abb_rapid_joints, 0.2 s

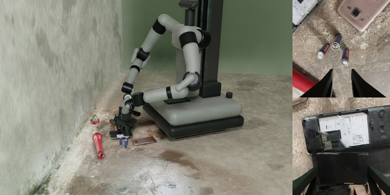R joints -29 23 -68 -77 15 38 -20, 391 -17 28, 10 33 -94, 95 -32 -1, 68. L joints -14 39 -32 -94 -58 -28 -69, 427 164 89, 4 -10 -99, -61 79 -10, 26. Camera 839 1715 882, -30 -89 -34, -95 32 0
T_ROB_R: MoveAbsJ [-29.3,23.2,-68.2,-76.8,15.1,37.6,-20.0], vmax, fine, tool0;
T_ROB_R: g_MoveTo 67.8;
T_ROB_L: MoveAbsJ [-14.5,38.9,-31.9,-94.1,-58.2,-27.5,-69.0], vmax, fine, tool0;
T_ROB_L: g_MoveTo 25.8;

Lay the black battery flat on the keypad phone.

T_ROB_R: MoveAbsJ [-31.7,24.2,-68.9,-80.2,16.5,39.8,-20.2], vmax, fine, tool0;
T_ROB_R: g_MoveTo 58.1;
T_ROB_L: MoveAbsJ [-15.9,40.1,-30.2,-89.9,-59.3,-39.1,-61.4], vmax, fine, tool0;
T_ROB_L: g_MoveTo 26.7;
